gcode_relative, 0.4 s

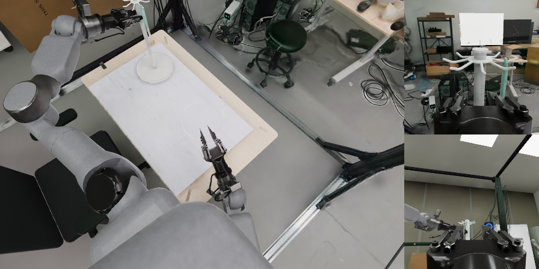R 320 249 267, 22 84 50, 97 -25 -2, 30. L 450 808 348, 97 -5 -26, -5 -100 0, 34. Camera 97 13 997, 26 29 -92, 75 -66 0

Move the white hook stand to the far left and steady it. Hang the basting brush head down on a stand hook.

T1 G91 G1 X0.0 Y0.0 Z0.0 A0.0 B0.0 C0.0 S30.9
T2 G91 G1 X-40.3 Y1.8 Z9.2 A0.0 B0.0 C0.0 S34.8
